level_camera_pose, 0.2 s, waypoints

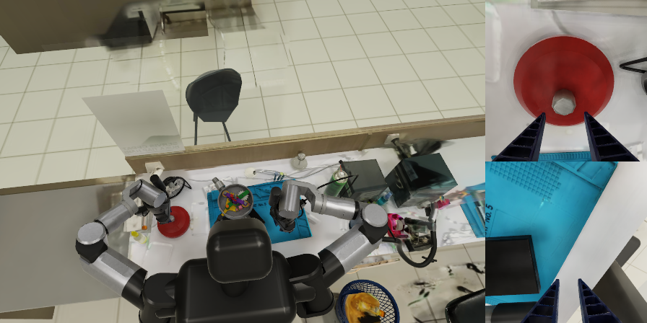R 127 1152 348, 0 100 0, 59 0 -81, 23. L -374 1236 430, 0 100 0, -12 0 99, 46. Camera 1323, -2 86 51, 100 2 0
R532788337500600500559500419023 L406809357500600500488500599046

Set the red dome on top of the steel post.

L406812357500600500487500599046
